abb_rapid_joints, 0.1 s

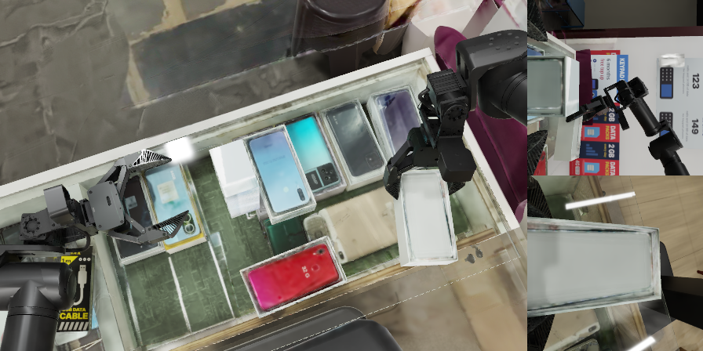R joints -71 -57 100 -64 -1 -69 75, 292 -347 33, -48 15 -87, 30 95 0, 87. L joints -24 38 -34 -79 42 -11 -71, 434 55 176, 0 -100 0, -100 0 0, 94. Camera 164 21 1052, 26 -9 -96, -34 -94 0
T_ROB_R: MoveAbsJ [-71.3,-56.7,100.5,-63.5,-0.8,-69.0,75.1], vmax, fine, tool0;
T_ROB_R: g_MoveTo 87.2;
T_ROB_L: MoveAbsJ [-23.6,37.8,-33.8,-79.3,41.9,-10.9,-70.8], vmax, fine, tool0;
T_ROB_L: g_MoveTo 94.2;

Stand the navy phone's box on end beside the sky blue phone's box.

T_ROB_R: MoveAbsJ [-72.2,-57.5,100.8,-64.8,-2.1,-68.5,76.4], vmax, fine, tool0;
T_ROB_R: g_MoveTo 78.4;
T_ROB_L: g_MoveTo 94.6;
